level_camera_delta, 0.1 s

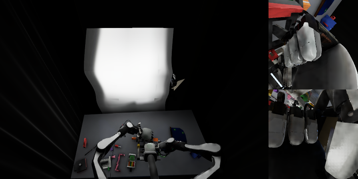R 118 1119 354, -1 95 -31, 100 0 -5, 11, tips 32 93 73, 33 56 77, 25 75 10, 40 75 -2, 55 74 -17. L 74 1132 480, -4 85 -53, 100 1 -6, 15, tips 35 -94 68, 35 -51 69, 16 -73 11, 31 -72 -4, 44 -72 -18. Camera 1193, -1 71 71, 100 2 0

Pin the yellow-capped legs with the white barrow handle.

R500500498501501500489t500500500i500500500 L503499498499501499485
